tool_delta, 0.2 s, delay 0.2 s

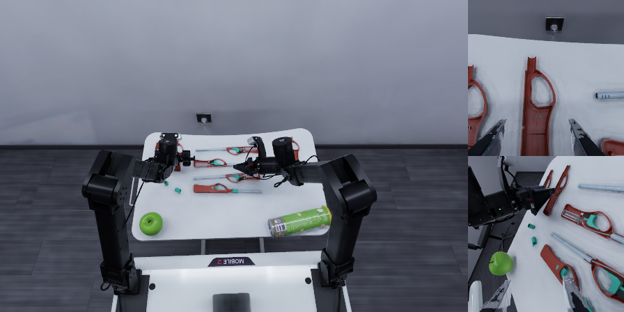R 8 862 452, -89 40 19, 44 76 48, 46. L -237 952 554, -1 71 70, 100 1 1, 54. Camera 996, -1 87 50, 100 1 0

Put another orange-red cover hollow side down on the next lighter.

R510495496505514516500 L501500530500500500501
